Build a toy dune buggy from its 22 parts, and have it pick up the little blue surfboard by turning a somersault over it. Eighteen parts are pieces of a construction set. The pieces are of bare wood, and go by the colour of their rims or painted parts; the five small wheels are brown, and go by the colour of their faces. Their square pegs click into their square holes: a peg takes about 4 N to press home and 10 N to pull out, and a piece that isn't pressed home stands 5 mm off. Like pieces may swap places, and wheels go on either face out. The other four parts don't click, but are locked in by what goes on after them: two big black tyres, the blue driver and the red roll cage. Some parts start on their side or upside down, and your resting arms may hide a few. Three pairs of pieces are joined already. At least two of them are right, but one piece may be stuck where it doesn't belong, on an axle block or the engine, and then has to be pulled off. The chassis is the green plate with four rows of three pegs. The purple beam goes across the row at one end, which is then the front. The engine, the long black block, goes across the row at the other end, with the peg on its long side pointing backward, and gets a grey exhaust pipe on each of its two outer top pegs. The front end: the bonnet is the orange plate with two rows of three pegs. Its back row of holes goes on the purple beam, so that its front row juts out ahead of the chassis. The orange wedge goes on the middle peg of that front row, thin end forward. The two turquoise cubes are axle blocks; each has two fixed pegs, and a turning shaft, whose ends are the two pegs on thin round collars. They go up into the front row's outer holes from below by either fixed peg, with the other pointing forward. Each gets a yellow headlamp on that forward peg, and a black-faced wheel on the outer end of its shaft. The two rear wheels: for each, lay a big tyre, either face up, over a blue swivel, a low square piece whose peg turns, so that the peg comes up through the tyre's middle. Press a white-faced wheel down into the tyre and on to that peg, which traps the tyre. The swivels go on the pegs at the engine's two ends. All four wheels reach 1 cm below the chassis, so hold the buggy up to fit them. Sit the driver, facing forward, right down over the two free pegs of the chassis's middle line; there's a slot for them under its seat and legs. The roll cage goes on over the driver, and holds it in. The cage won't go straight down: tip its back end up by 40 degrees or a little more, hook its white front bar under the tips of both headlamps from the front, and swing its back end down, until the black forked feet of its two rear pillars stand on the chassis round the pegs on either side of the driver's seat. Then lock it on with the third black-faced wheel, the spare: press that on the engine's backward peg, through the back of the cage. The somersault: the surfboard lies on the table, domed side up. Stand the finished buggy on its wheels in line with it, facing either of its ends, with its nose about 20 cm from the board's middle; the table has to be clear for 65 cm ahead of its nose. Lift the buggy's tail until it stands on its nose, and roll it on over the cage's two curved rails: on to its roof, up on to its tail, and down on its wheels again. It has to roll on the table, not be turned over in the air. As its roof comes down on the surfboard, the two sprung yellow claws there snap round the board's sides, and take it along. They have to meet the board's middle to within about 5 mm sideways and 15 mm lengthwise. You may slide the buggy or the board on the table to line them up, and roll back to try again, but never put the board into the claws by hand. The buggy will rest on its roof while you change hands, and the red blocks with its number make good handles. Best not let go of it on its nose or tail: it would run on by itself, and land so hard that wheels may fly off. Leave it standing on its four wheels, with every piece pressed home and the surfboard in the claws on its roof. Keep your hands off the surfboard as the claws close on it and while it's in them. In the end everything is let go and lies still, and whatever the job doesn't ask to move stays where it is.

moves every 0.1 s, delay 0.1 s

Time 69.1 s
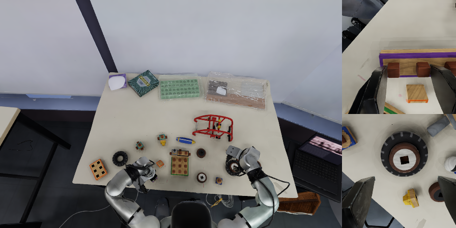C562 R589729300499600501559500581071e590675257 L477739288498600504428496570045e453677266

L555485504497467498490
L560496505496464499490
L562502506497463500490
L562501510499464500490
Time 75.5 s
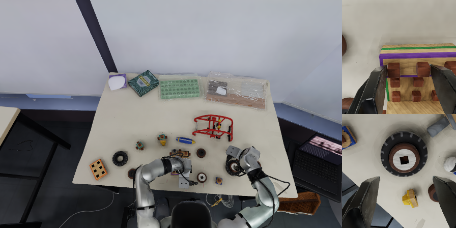C562 R588729300500600503553498585045e590675257 L518744292498600502400498503055e478677279

R500504507504467491500 L499465498
R500505507504465490500 L475462497
R500505507505464490500 L451472495
R500505507505464490500 L432485494
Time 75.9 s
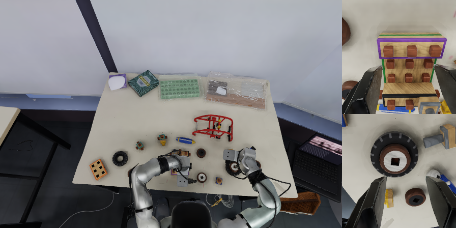C562 R588730303508599509516489598044e591675255 L510734294500600503400500499057e471673275

R500505507504463491500 L429492493499503502500
R499505507504463491500 L428494494499504502500e454503469
R500505507504464491500 L429495493499504501500e461507468
R500505507504465490500 L440495496500504501500
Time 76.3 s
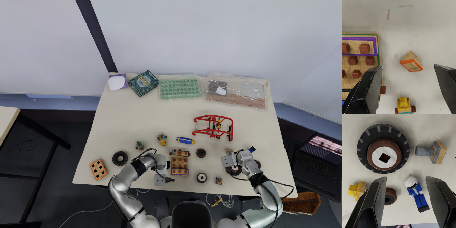C562 R588731305512598518477485596044e592675254 L488732293499600501400499499057e456671268

R500506506504464490500 L449493499501503501500
R500506506504464491500 L465496499
R501506505504465491500 L471497499
R501506505503465491500 L485498499
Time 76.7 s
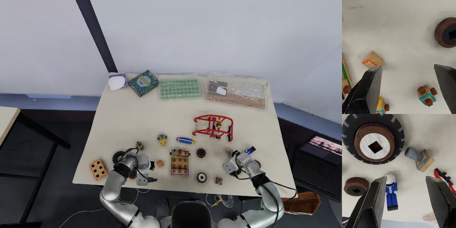C562 R587732309511594531433484573044e593675253 L469730293498600502400498502057e448672261

R501506504503465490500 L493498500
R501506504503465490500
R499506504504464490500
R500507504504464490500
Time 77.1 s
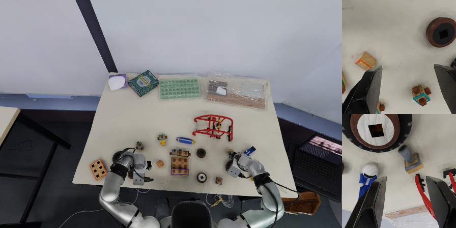C562 R587733311507592539410489543044e593675253 L467730293498600502400498502057e448672260

R501508503503464490500
R502507502503470491500
R502507501502475492500e501506500
R501509502501484495500e501508501
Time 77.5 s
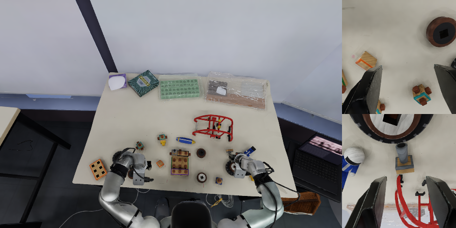C562 R587736313499589545400498501044e593675253 L467730294498600502400498502057e448672260

R500510504501490497500
R499505505501495499500
R501503502
R501502500
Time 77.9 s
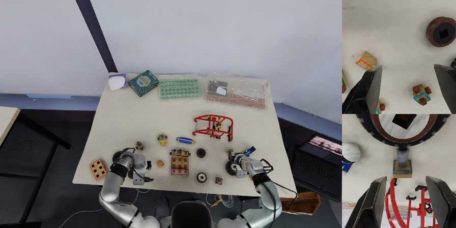C562 R587738313497589545400501492044e592677254 L467730293498600502400498502057e448672260

hold
hold
hold
hold
hold
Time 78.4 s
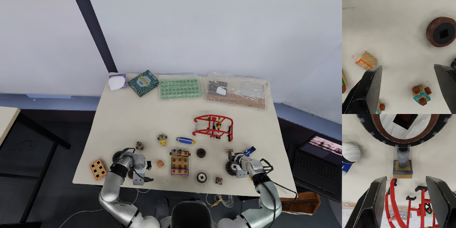C562 R587738313497589545400501492044e592678254 L467730293498600502400498502057e448672260

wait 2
R500508502
R501516503500501499500
R501520504
R503518503500502498500
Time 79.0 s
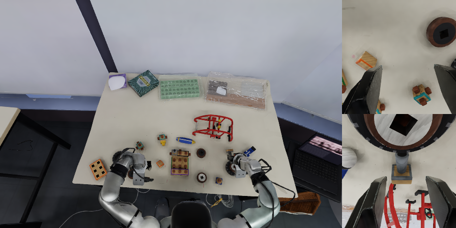C562 R586742314496590544400500492044e592679255 L467730293498600502400498502057e448672260

R503514503
R502508502
R503507501
R502508501
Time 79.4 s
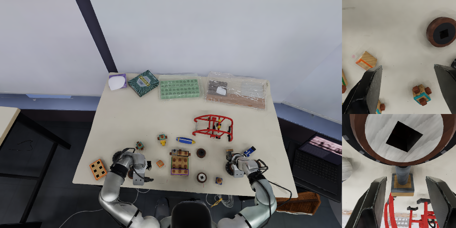C562 R587746315498589545400501493043e591682257 L467730293498600502400498502057e448672260

R502509501
R502509501
R502508501
R502507501
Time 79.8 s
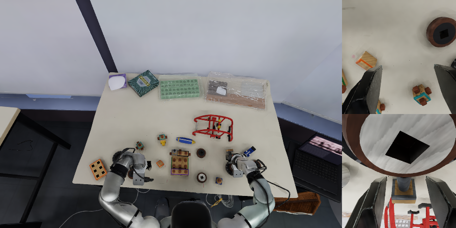C562 R587749316498589545400501493043e590684258 L467730293498600502400498502057e448672260

R502504500
R502502499
R502501499
R501501498
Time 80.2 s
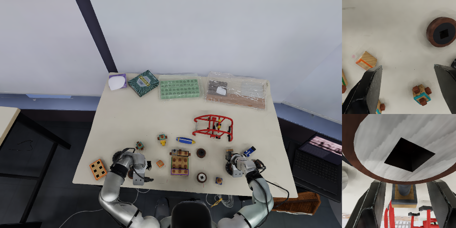C562 R587750316498589545400502493043e590685258 L467730293498600502400498502057e448672260

R502501498
hold
hold
hold
hold
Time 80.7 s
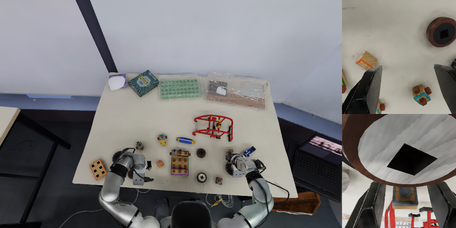C562 R587750316499590545400502493043e590685258 L467730293498600502400498502057e448672260

hold
R500500500499500499463
R500500500499500499463
R500500500500500500477
R499500501500500500490
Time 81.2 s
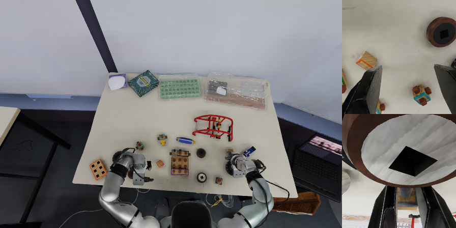C562 R587751315499590544400502493018e590685258 L467730293498600502400498502057e448672260

R499500501500500500490
R499500501500500500490
R499485501500501502490
R499470500499503504490
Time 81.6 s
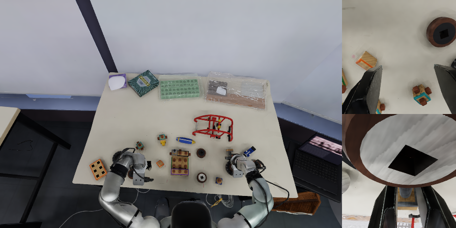C562 R588750316499590544400503493018e590684258 L467730293498600502400498502057e448672260

R497469499497511514490
R493477498495518524490
R491484499493523529490
R490482501494524530490
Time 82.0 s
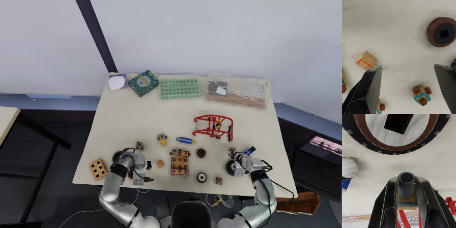C562 R587741315489591541402483511018e590681258 L467730293498600502400498502057e448672260

R485484502494524531490
R483484502495524531490
R481485502495524532490
R481484502495524532490
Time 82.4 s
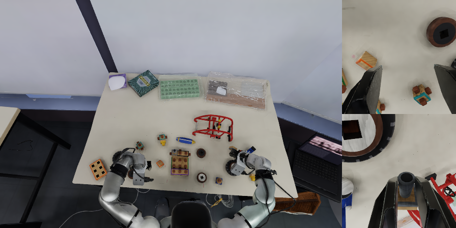C562 R584737315473587541417458537018e590681258 L467730293498600502400498502057e448672260

R481483503496524531490
R481481504496524531490
R481480505496524532490
R480480505496524532490
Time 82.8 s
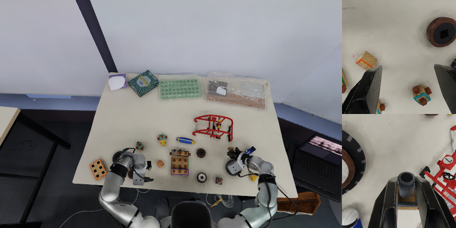C562 R578734315456577547454436562018e593683254 L467730293498600502400498502057e448672260

R481480505496525532490
R482481505495525532490
R481481505495525532490
R483481505495525532490
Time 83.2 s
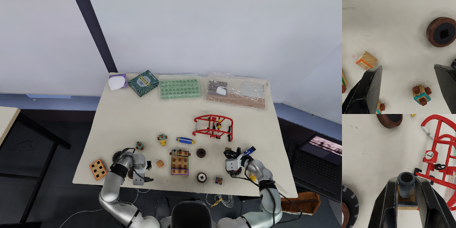C562 R573730316448565556492431572018e595684249 L467730293498600502400498502057e448672260

R484481504495525531490e507500484
R484482504495524531490e506501486
R483479505496524531490
R484477506496524531490
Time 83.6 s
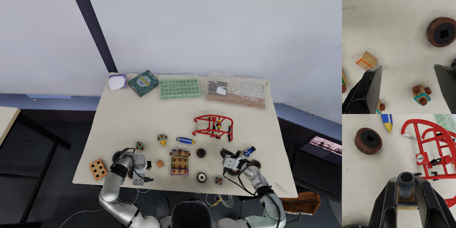C562 R568725317447547570542443570018e597683244 L467730293498600502400498502057e448672260

R485481503494525531490
R486483502494525530490
R486484501494524530490
R486485501494524530490
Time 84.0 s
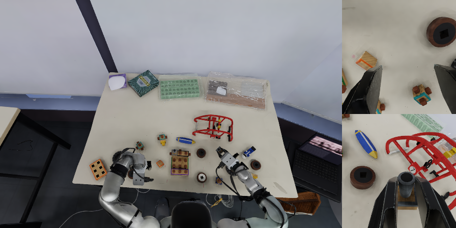C562 R563721317454535581573464557018e598683242 L467730293498600502400498502057e448672260

R488486501494521526490
R489489500495517523490
R492492500496512517490
R493493500498509513490
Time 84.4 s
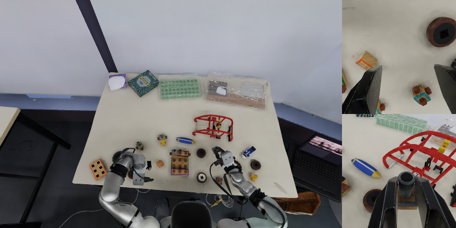C562 R560718318466529589592490538018e598684242 L467730293498600502400498502057e448672260

R481496499500509508490
R468500498500510504490
R452505497500512502490
R448508496500514499490e468546534
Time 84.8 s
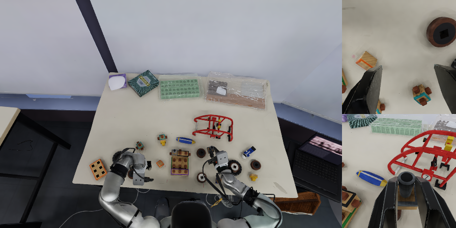C562 R550717319477527594597500524018e593692249 L467730293498600502400498502057e448672260

R445510495500515499490e454550536
R449507496502517498490
R459504499503516497490
R467507498502513497490
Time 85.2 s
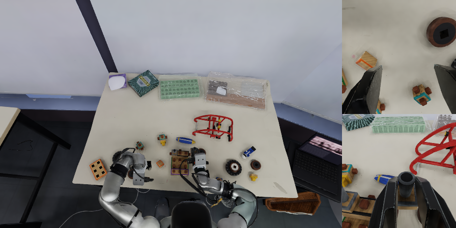C562 R528721318493527596600501508018e578707260 L467730293498600502400498502057e448672260

R482508499501510497490
R486509499501507499490
R494509500502504499490e486514493
R496507500e492513491
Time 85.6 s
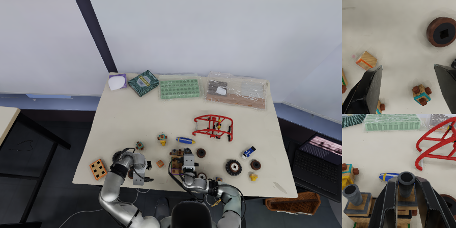C562 R523725318504527596600497497018e567712263 L467730293498600502400498502057e448672260

R498502500
R498496501
R497496499
R497496498
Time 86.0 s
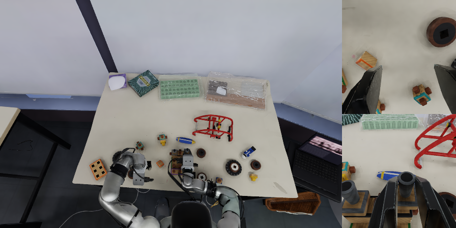C562 R524727318505526596600496496018e566714261 L467730293498600502400498502057e448672260

R497497498
R497497498
R498498499
R498498499
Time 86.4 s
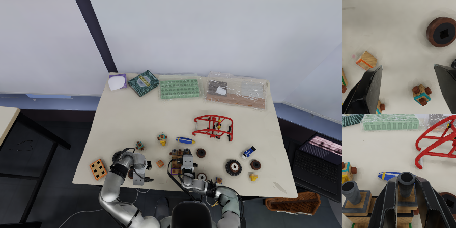C562 R524726318504525597600497496018e566714261 L467730293498600502400498502057e448672260

hold
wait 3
R500501499
R501501498500500501490
R501502498
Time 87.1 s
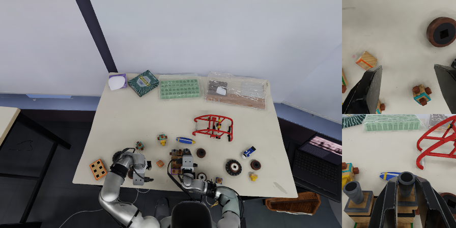C562 R523726318504525597600498497018e566714261 L467730293498600502400498502057e448672260

R500502499
hold
R500502500e499504496
R500502500e500504496
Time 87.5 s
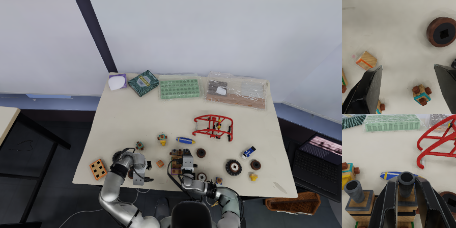C562 R523726317503525597600499497018e566715260 L467730293498600502400498502057e448672260

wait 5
R501500500
R501501500
R500502499
R500503499
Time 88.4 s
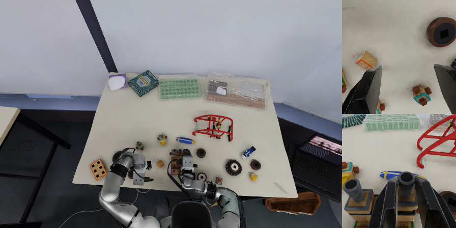C562 R523727317504525597600498497018e565716259 L467730293498600502400498502057e448672260

R501504500e499506493
R500504500e499507492
R501503500
R500503500
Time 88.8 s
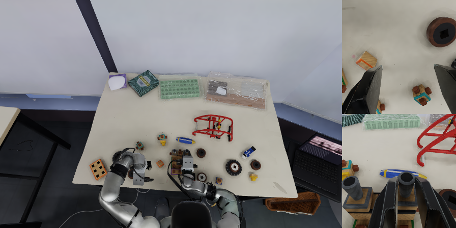C562 R523728317504525597600498497017e565717258 L467730293498600502400498502057e448672260

R500504500
R500503500
R500502500
hold
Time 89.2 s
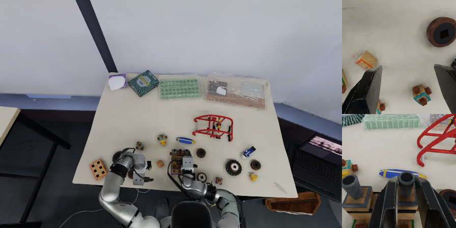C562 R523728318504525597600498497017e565718257 L467730293498600502400498502057e448672260

hold
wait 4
R500507499499499500490
R500512498498499499490
R501515497496499498490
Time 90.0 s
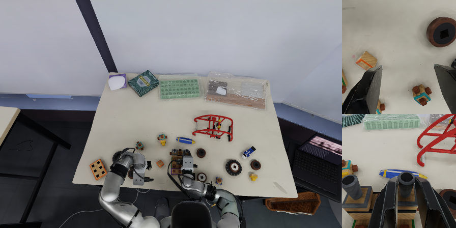C562 R523729318504524597600499496017e565718257 L467730293498600502400498502057e448672260

R501516496495499497490
R501517495494499497490
R502518495493499497490
R502518495493499497490
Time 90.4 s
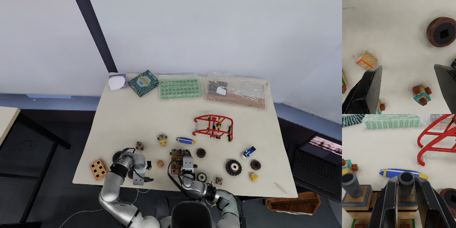C562 R523730318503524597600499497018e565718257 L467730293498600502400498502057e448672260

R501516495494500497490e499505494
R500508497497500499490e498505494
R500499500500500500490
hold
